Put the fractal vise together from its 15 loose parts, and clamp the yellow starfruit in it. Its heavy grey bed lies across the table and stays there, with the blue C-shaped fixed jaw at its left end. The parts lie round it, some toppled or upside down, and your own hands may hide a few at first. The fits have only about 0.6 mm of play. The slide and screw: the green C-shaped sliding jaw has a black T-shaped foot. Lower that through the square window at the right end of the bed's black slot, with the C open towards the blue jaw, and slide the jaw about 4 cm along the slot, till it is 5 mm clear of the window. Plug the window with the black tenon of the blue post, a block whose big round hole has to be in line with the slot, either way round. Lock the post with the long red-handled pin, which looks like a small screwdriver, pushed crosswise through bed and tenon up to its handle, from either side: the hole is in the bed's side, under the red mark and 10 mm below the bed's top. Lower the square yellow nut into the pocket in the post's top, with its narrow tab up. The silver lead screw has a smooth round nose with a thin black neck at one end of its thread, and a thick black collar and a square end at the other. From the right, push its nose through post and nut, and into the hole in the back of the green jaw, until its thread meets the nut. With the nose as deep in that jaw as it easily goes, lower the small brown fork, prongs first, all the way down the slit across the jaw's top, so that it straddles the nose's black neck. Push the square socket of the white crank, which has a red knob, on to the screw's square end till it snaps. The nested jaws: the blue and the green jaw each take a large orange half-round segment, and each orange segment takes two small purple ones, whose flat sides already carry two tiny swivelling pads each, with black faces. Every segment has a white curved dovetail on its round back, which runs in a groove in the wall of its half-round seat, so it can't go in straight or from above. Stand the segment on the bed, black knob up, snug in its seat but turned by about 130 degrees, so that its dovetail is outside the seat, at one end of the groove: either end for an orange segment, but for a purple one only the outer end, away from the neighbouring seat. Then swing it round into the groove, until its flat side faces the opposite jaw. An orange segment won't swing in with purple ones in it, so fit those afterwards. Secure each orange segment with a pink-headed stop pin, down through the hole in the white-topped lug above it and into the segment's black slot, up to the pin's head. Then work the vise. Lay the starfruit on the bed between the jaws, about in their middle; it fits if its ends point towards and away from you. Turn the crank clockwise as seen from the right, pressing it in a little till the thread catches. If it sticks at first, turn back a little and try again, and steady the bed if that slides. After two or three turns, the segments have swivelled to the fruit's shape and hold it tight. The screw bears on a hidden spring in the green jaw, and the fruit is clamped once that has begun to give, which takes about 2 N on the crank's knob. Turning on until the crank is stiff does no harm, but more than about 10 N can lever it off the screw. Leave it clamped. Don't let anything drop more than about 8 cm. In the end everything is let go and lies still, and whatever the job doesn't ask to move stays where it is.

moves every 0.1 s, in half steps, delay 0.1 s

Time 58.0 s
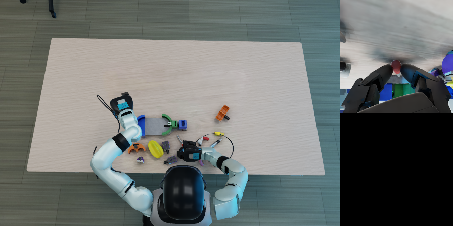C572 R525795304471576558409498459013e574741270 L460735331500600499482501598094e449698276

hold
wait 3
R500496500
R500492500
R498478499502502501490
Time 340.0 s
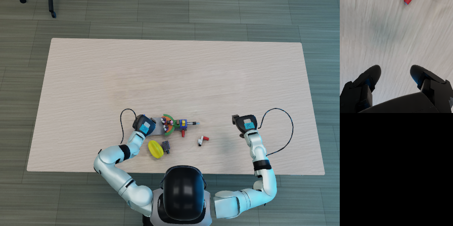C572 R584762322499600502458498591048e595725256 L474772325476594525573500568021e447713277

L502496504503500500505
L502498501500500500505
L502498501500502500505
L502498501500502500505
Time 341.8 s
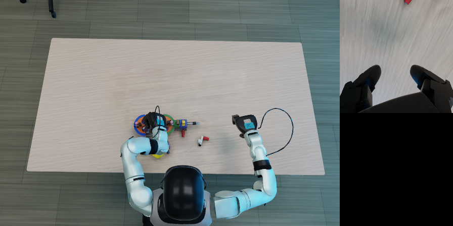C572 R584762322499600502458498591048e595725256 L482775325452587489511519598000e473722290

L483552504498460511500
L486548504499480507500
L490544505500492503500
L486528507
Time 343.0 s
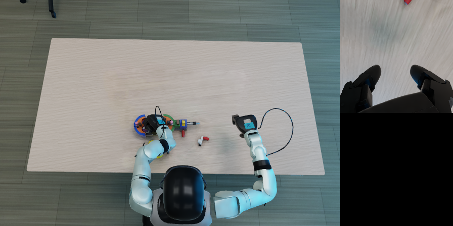C572 R584762322499600502458498591048e595725256 L481787326452585479493520598000e484733286

hold
hold
hold
hold
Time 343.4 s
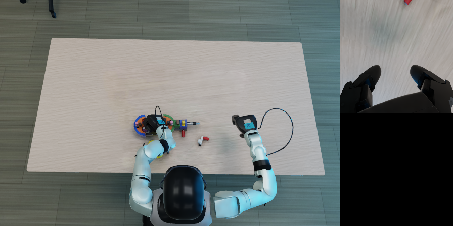C572 R584762322499600502458498591048e595725256 L480787326451585479493520598000e484733286

L497500500
L496500499
L493500499
L490500499
L489500498
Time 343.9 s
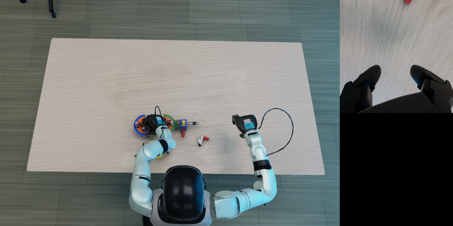C572 R584762322499600502458498591048e595725256 L479787326450584480493520598000e483733286

L489500498
L491500495
L492500491
L492502488
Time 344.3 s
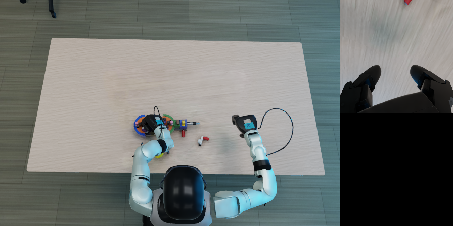C572 R584762322499600502458498591048e595725256 L479787326450585481495520598000e481733287

L490502484
L490502481499494502500
L489502480499494502500
L492502482499494502500
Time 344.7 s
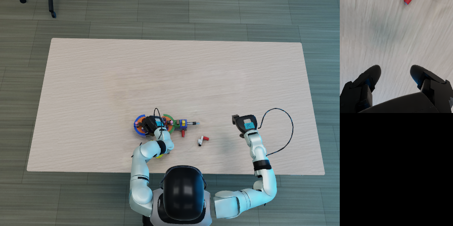C572 R584762322499600502458498591048e595725256 L478787324450585481496519598000e480733287

L496502486
L507500492
L511500496
L511502499
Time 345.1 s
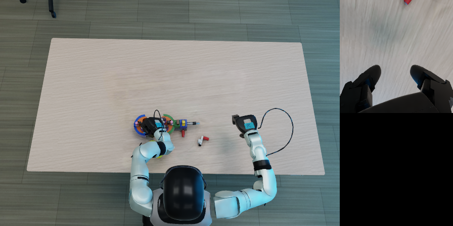C572 R584762322499600502458498591048e595725256 L478787322450584480494519598000e480733286

L506500508
L502498513
L502498513
L501498514
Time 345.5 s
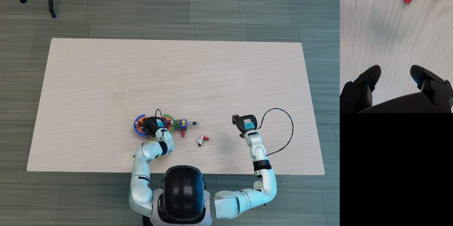C572 R584762322499600502458498591048e595725256 L480787323450584480494519598000e482733286

L500498516
L501498514
L499496510
L495496506
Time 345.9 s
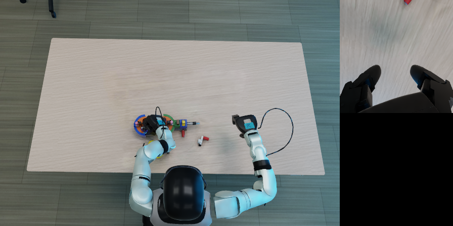C572 R584762322499600502458498591048e595725256 L480787326450584480494519598000e483734286

L490498502
L486498498
L488498495
L492500491
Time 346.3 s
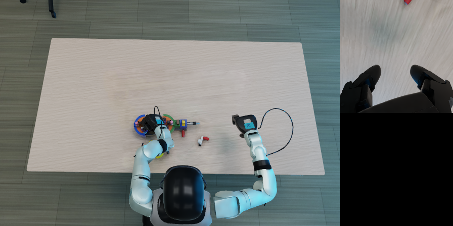C572 R584762322499600502458498591048e595725256 L478787326449584480494519598000e482733286

L492500488
L493500486
L495500485
L494502482
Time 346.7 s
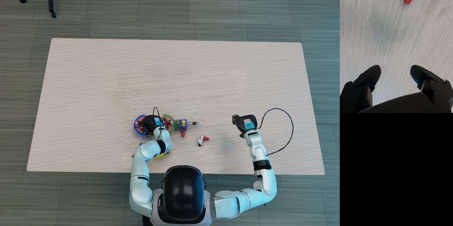C572 R584762322499600502458498591048e595725256 L477787325449584481495519598000e480733287

L493502481498494499500
L491502479498494499500
L491502479498494499500
L490502481498494499500
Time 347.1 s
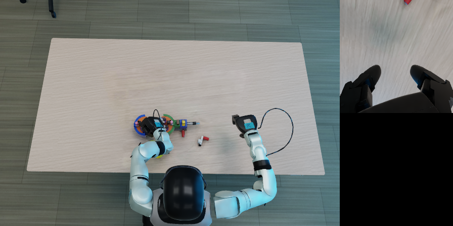C572 R584762322499600502458498591049e595725256 L477787322450584481495519598000e478733287

L490502481498494499500
L487502481498494499500
L487502481
L487502481
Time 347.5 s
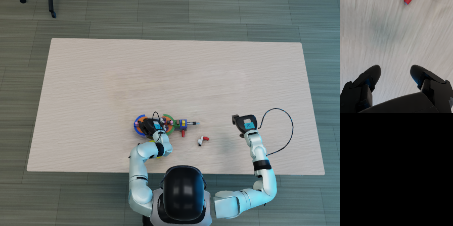C572 R584762322499600502458498591049e595725256 L477787320450585481496519598000e477733286

L486502480497494500500
L484500481497494500500
L483500483497494500500
L483500483499492502500
